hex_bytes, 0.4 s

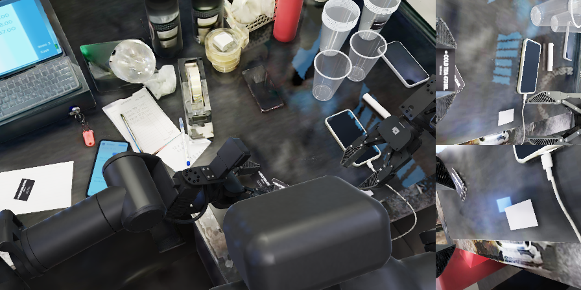R 302 890 399, -60 69 -40, 34 -23 -91, 66. L 99 893 398, 70 61 38, 52 -5 -86, 53. Camera 981, 0 88 48, 100 0 0

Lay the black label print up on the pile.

90481F83288BA126C062F7848498AB96969C6A98FB
